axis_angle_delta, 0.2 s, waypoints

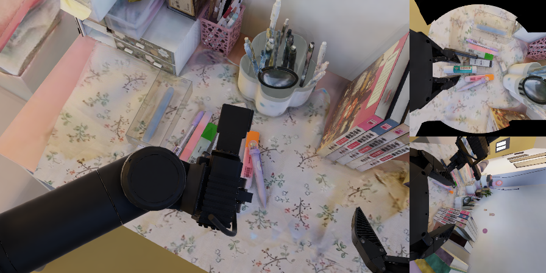R 270 -240 222, 97 10 -24, 11 -99 3, 108. L 364 -25 43, 24 -12 -96, -45 -89 0, 39. Camera 155 55 833, 37 -9 -92, -22 -97 0

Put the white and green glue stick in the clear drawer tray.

right position: -0.1 0.2 -0.1; rotation: 0.33 0.46 0.82 0.5
left position: -0.2 0.0 -1.8; rotation: 0.72 0.42 -0.55 1.0; gripper: 3.8
